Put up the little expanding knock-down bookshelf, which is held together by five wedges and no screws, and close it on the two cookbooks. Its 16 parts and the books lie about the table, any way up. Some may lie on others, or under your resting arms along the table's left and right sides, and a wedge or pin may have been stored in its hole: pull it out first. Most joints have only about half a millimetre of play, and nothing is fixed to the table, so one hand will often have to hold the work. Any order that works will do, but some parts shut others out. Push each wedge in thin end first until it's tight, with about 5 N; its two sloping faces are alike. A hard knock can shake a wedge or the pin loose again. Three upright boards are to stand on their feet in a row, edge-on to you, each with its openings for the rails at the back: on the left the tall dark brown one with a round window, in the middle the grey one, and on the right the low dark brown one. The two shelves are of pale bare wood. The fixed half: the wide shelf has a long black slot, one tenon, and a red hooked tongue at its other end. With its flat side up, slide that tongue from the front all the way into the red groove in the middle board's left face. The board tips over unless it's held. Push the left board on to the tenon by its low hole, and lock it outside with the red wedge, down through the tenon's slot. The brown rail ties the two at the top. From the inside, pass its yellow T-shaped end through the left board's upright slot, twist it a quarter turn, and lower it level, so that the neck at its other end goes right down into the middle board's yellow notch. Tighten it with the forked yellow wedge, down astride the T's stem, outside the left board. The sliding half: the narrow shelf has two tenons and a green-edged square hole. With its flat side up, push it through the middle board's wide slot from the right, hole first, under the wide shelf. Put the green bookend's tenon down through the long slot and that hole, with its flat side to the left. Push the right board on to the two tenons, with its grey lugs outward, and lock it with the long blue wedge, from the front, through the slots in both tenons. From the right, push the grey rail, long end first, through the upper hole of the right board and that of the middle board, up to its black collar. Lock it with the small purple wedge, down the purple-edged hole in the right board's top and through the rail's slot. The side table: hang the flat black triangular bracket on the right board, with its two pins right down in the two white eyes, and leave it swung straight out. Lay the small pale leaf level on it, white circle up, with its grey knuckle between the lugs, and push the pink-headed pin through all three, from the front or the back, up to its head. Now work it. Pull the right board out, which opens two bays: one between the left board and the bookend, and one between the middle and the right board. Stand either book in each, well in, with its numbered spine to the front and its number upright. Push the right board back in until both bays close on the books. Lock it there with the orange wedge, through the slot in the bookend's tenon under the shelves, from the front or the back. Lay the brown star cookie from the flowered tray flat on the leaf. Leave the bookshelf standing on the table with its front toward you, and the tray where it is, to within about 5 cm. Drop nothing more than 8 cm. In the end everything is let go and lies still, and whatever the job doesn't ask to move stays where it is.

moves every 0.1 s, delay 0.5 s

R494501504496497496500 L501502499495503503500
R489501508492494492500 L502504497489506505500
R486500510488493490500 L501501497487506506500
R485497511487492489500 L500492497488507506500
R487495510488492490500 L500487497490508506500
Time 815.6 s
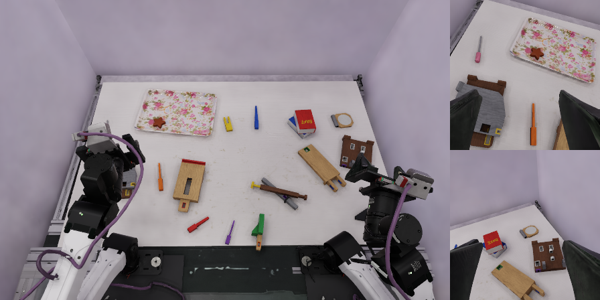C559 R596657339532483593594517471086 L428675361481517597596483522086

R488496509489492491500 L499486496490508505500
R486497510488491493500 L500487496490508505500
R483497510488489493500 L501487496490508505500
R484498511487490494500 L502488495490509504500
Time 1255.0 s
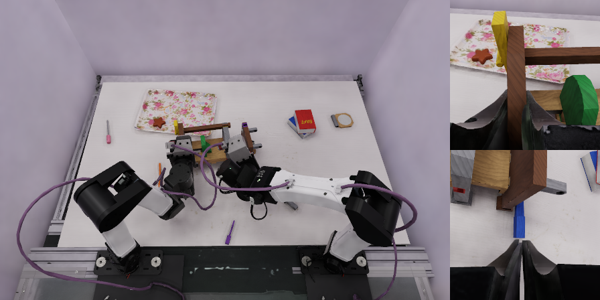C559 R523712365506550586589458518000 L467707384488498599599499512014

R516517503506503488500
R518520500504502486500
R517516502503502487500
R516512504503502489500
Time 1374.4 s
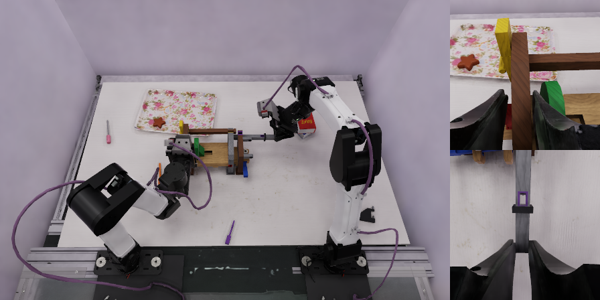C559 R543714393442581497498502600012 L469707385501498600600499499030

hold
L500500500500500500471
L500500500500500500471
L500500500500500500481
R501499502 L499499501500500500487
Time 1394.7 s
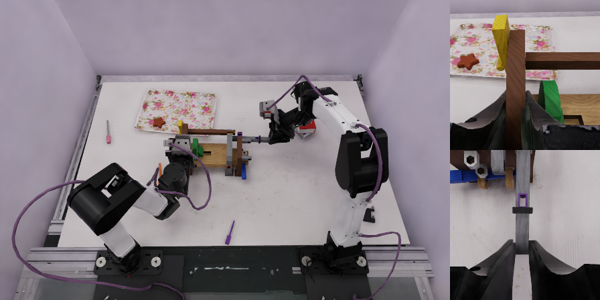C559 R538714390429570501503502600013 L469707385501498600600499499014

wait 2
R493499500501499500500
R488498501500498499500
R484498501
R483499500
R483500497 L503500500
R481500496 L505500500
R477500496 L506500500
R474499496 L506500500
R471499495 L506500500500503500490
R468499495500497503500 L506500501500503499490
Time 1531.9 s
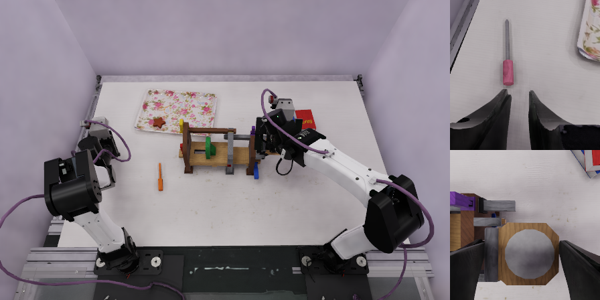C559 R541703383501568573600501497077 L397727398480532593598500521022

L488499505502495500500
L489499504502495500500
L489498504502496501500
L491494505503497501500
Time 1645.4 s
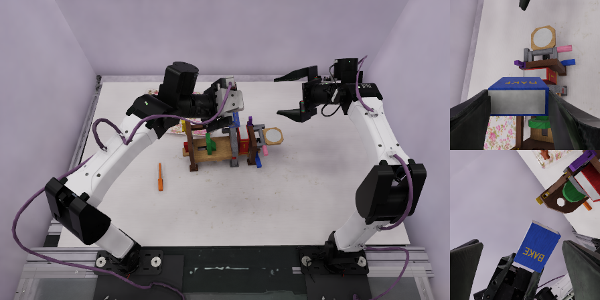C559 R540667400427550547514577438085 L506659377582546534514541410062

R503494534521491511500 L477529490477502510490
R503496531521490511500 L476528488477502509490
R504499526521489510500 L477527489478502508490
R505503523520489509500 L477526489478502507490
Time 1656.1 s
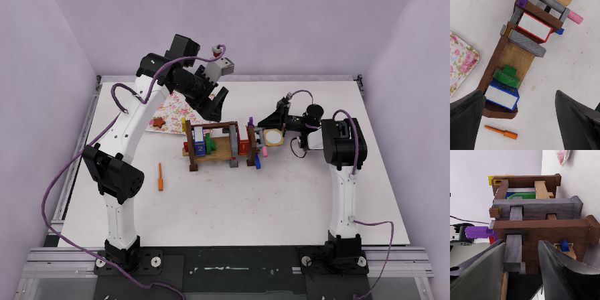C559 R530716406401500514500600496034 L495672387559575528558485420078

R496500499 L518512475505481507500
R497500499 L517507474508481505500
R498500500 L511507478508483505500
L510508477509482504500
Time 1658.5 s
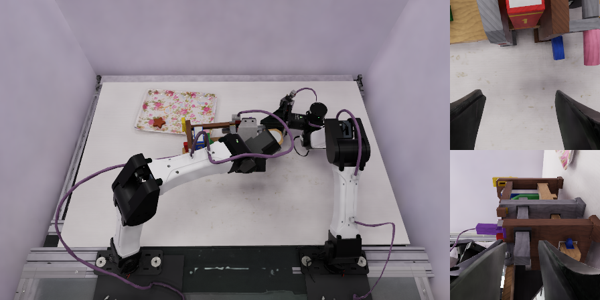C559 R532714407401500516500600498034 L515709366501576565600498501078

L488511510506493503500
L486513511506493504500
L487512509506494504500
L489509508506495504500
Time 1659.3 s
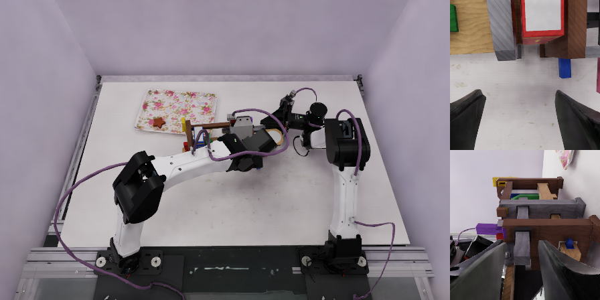C559 R532714407401500516500600498034 L513712371498574567600496508078

L492505504504496503500
L494503503503497502500
L497500502503499501500
hold
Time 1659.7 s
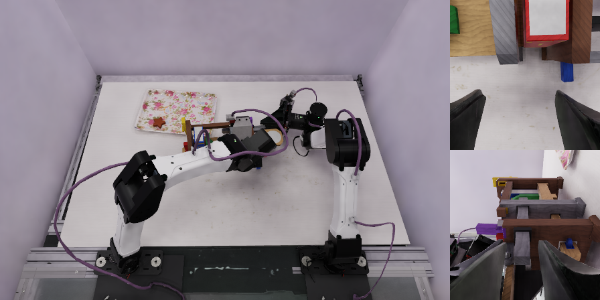C559 R532714407401500516500600498034 L512713372497574568600497509078

hold
L502497499
L502497498
L502497498
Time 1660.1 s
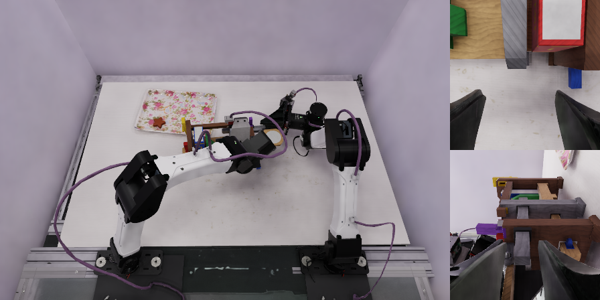C559 R532714407401500516500600498034 L510715373493571570599499512078

L501497498
L501498498
L501497499
L501497499
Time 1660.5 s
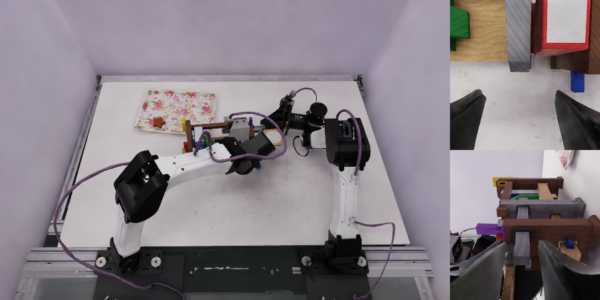C559 R532714407401500516500600498034 L510715373491570571599499513078

R499501498 L500498499499500500460
R497500497501499500500 L500498499499500500460
R498501497 L503503505500501499467
R498501497 L506509511501502497494
R499500498 L505514513501502498500
L503520514
L500522512
L499523510
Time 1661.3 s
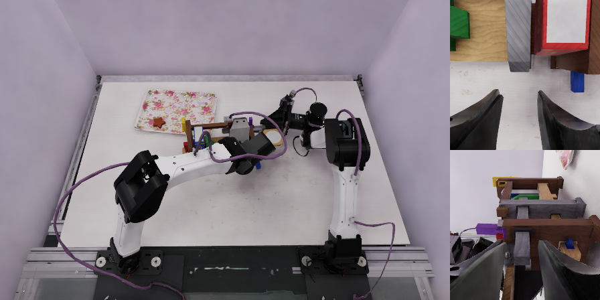C559 R532714407401500515500600498034 L510715373492570571599499513038

L498524508497501502500
L497524506496501502500
L497524506496501502500
L497524506496501502500
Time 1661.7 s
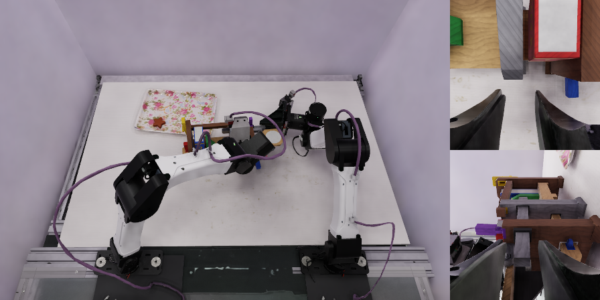C559 R531714407401500515500600498034 L511716376494568573599496512035

R500501498 L497524506496501503500
R500501498 L498522504496501502500
R500502499 L498519503497501502500
L499516502497501502500
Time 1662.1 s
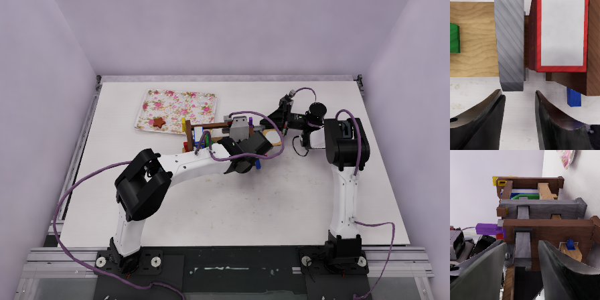C559 R531714407401500515500600499034 L511718378494568573599496512035

L499515502497501502500
L499515501497501502500
R500502499 L498515501497501502500
L498513501497500502500
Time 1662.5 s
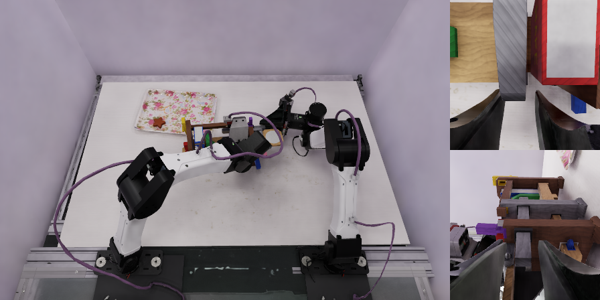C559 R531714407401500515500600500034 L510721379494569573599497512035

L498509501
L499504500
hold
L501498500
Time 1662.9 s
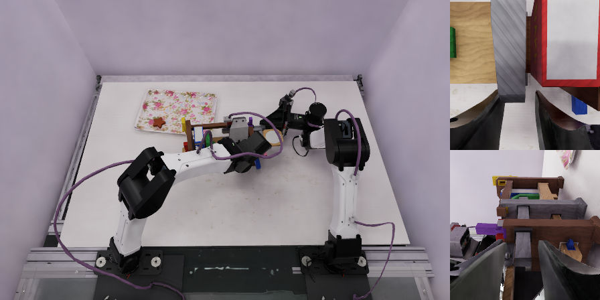C559 R531714406401500515500600500034 L510722379494569572599497511035

L501498500
L501498500
L501498500
L500498500
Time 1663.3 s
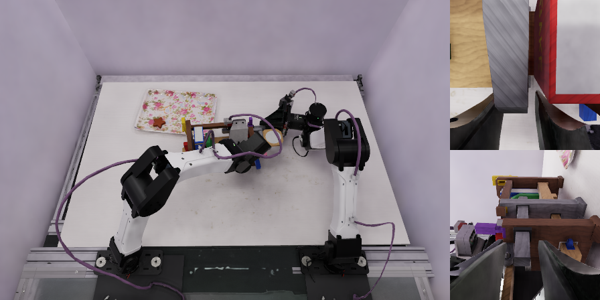C559 R531714406401500515500600499034 L510725379492571571599499512035

L501498500
L500498500
L500498500
L501498500
R500500500499500500466 L501498500500500499466
R500500500499500500466 L501498500500500499466
R500500500500500500478 L501497501501500499478
R500500500500500500485 L501497501501500499484
R500500500500500500485 L501498501500500499484
R500500500499500500485 L501498501500500499483
L501498501
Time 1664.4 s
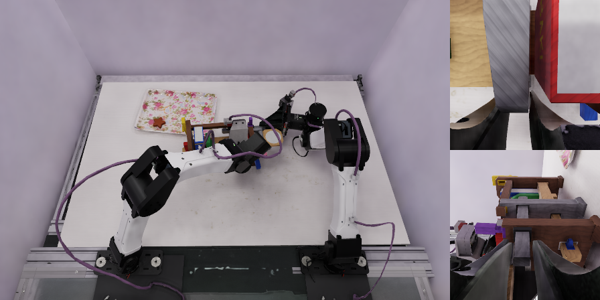C559 R531714406401500515500600499015 L510725379492571570599500512018

L501498501
L501498500
L501498501
L501498500
L501498501
L501498501
L501498500
L501498500
L501498500
L501498500
L501498500
L501498500
R498500499 L506497500501501497490
R495500499 L511496500501502496490
R493500499 L511496500501502496490
R490500500 L510496501501502496490
R488500499 L510495501501502496490
R486500499 L510495501501502496490
R484500499 L510495501501502496490
R482500499 L510495501502502496490
R482500499 L510495501502501496490
R482500499 L509495501502501496490
R487500499 L506496501501501497490
R490500499 L502497502501500499490
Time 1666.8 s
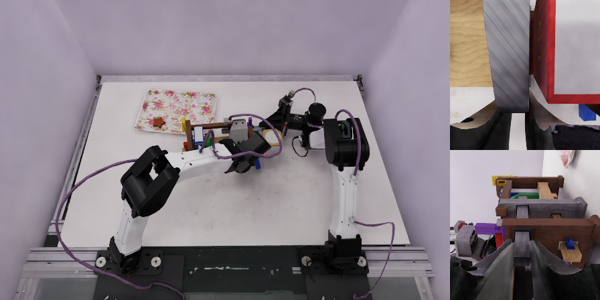C559 R531714406401500515500600499016 L510725379492571570599499511018

R492500500 L499498502
R493500500 L499498502501500500490
R493500500 L499498501
R493500500 L500498501
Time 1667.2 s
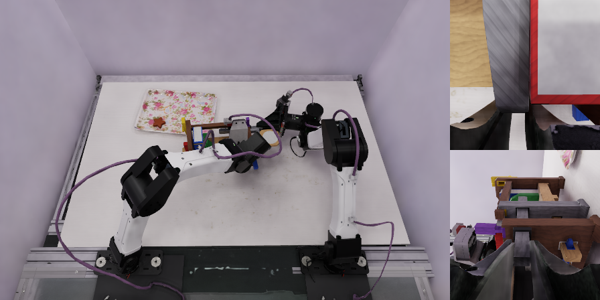C559 R529714406401500515500600498016 L510725379492571570599499511018

R493500500 L500498501
R493500500 L500498501
R493500500 L500498501
R493500500 L500498501
R494500500 L500498501
R496500500 L500498501
R497500500
R497500500
R497500500
R497500500
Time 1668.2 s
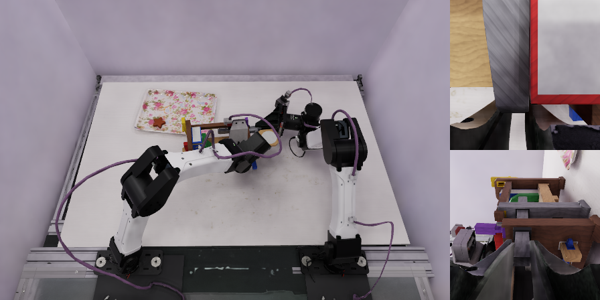C559 R528714406401500515500600498016 L510725379492571570599499511018

R497500500
R497500500
R497500500
R497500500
R497500500
R497500500
R497500500 L499499500501499500521
R497500500 L499499500501499500521
R497500500 L498497496500499500520
R498500500 L492502490498498504500
L491506485497498505500
L491508481496498506500
L492504473496498507500
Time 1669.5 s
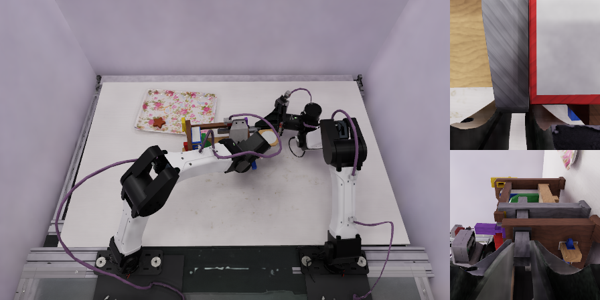C559 R527714406401500515500600498016 L510724380494570571599498511027

L493500466496498506500
L496501462500497507500
L498505463505495507500
L493515469508493511500
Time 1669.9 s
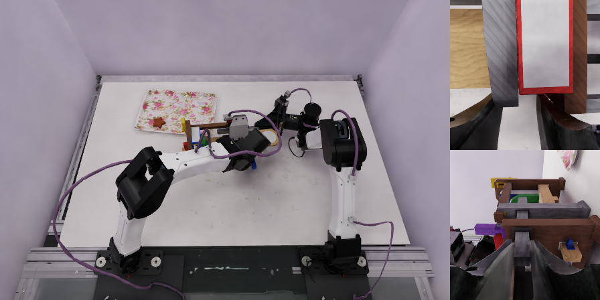C559 R527714406401500515500600498016 L512720380497568573599493510038

L489524475510490514500
L488530482511489515500
L490534487513489515500
L492540492513489517500
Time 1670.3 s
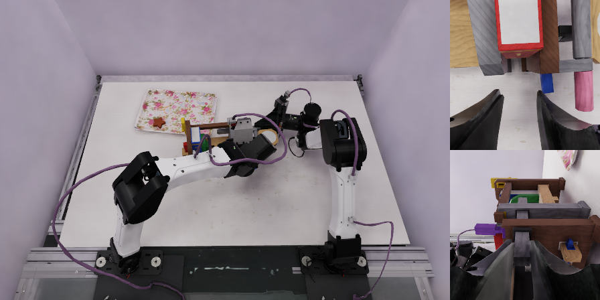C559 R527714406401500515500600498016 L517714373502566575599489506039

L495539496514489516500
L496535501516490515500
L497528505516490513500
L493522506514491512500
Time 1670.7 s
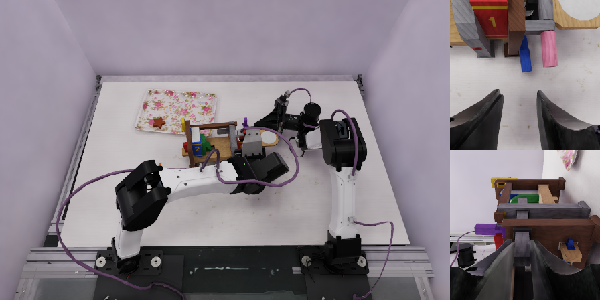C559 R527714406401500515500600498016 L524712365502557582599487507039

L490521508513492511500
L488520508512493512500
L487522508512493513500
L486525506510494514500
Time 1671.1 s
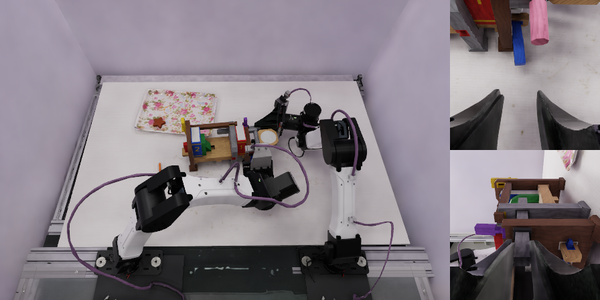C559 R527714406401500515500600498016 L528719363496548588599491510039

L486526506509495514500
L485524507509495514500
L483523507509495515500
L480527504507495517500
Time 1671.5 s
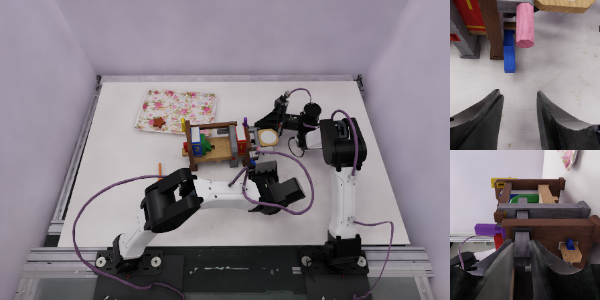C559 R527714406401500515500600498016 L530719365492538592598489513039

L478529501504496518500
L476530499502496518500
L475531499501496519500
L475532498500496519500
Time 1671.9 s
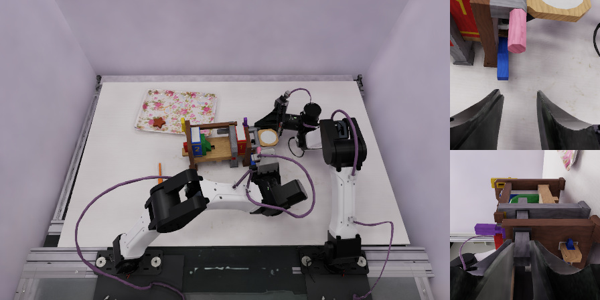C559 R527714406401500515500600498016 L532719367491531595598485514039

L476531497499497518500
L479524496499498515500
L485512497499499510500
L493501499500499505500
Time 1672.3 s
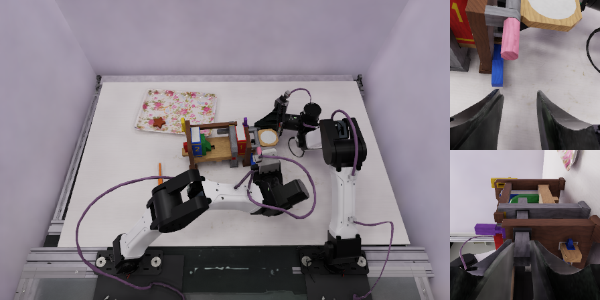C559 R527714406401500515500600498016 L533719369490527596598483515039

L498498500
L500498500
L503498500
L504497501
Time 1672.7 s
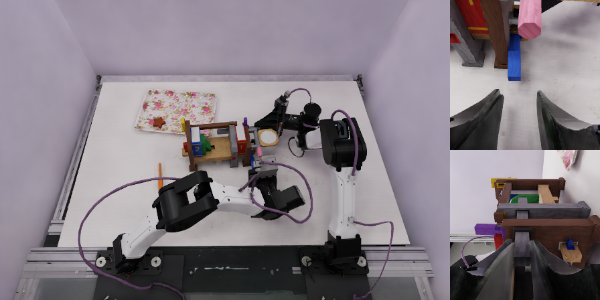C559 R527714406401500515500600498016 L528727368484525595598497517039

L504497501
L505497501500500497500
L505497501500500497500
L504498501
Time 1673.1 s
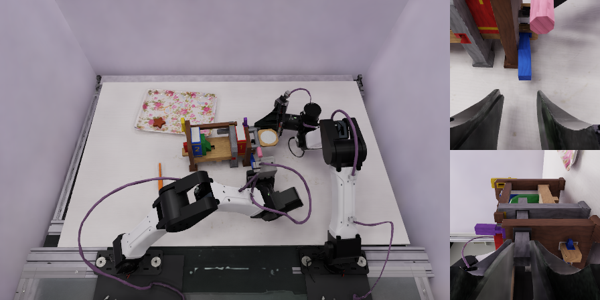C559 R527714406401500515500600498016 L526727368482524595598502518039

L502500500
hold
hold
L501503505499500499494
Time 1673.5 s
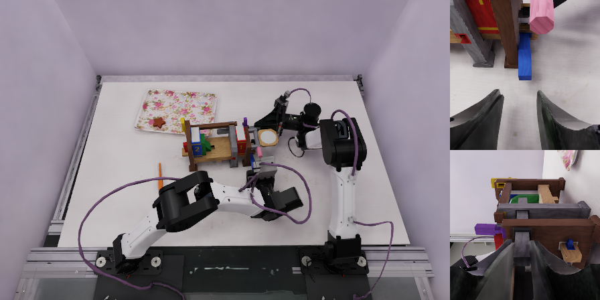C559 R527714406401500515500600498016 L526727368482524595598502518039

L502503510499500499494
L502505514499500499495
L501505516
L500505515
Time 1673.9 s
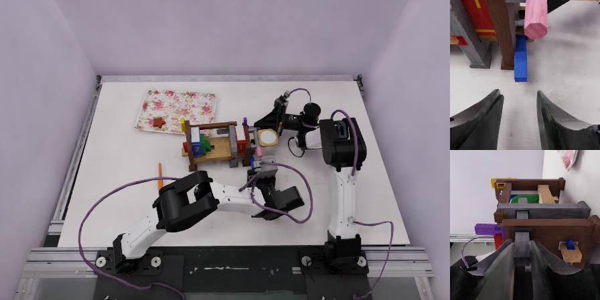C559 R527714406401500515500600498016 L527726368483524595598500518039

L498506513
L497507511
L497508508498501502500
L495510509497501503500
